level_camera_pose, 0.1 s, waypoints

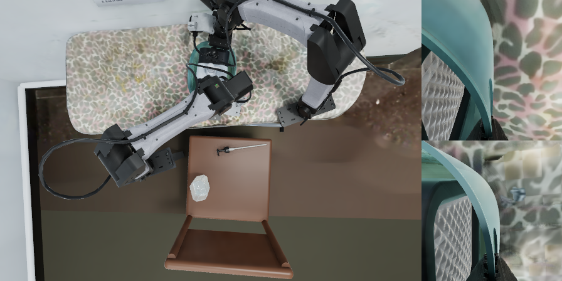R -31 746 320, -28 96 -6, 11 9 99, 4. L -55 749 124, -19 97 15, -13 13 -98, 3. Camera 849, -6 100 0, 100 6 0
R492686330472596494511509599004 L486687281481597515487513402003

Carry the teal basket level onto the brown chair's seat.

R493684330473596494512510599000 L485685279480597511488509401000
